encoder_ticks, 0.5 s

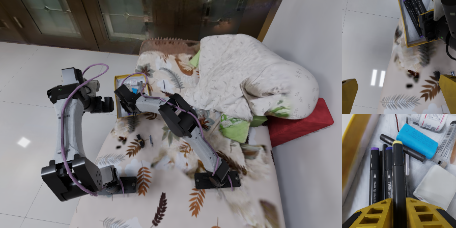R joints 48 136 103 -18 19 18, 433 179 49, 64 23 -74, 39 -92 5, 14. L joints 13 71 73 -67 6 10, 276 275 234, 45 -1 -90, 2 -100 2, 94. Camera -179 -8 868, 54 -3 -84, -5 -100 0
2599,3597,3221,1843,2263,2251,14,2197,2853,2881,1289,2122,2167,94

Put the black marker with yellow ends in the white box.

2604,3617,3234,1876,2242,2253,10,2197,2853,2881,1289,2122,2167,94
